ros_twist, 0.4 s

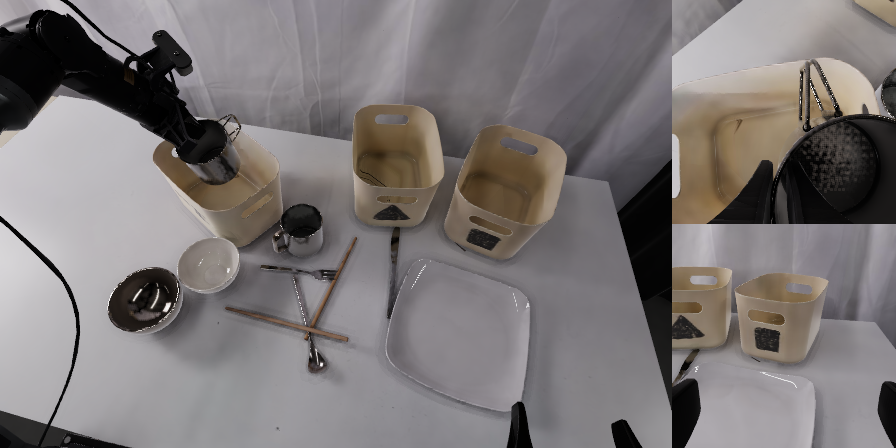R 184 -287 191, 99 5 -12, 6 -100 3, 100. L 479 279 261, 49 -22 -84, -61 -78 -15, 7. Camera 83 -45 641, 56 13 -82, 22 -98 0

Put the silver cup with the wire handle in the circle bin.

right_twist: {linear: {x: 0.000, y: 0.000, z: 0.000}, angular: {x: 0.00, y: 0.00, z: 0.00}}
right_gripper: {position: 0.100}
left_twist: {linear: {x: 0.055, y: 0.019, z: -0.221}, angular: {x: 0.08, y: 0.32, z: -0.12}}
left_gripper: {position: 0.000}
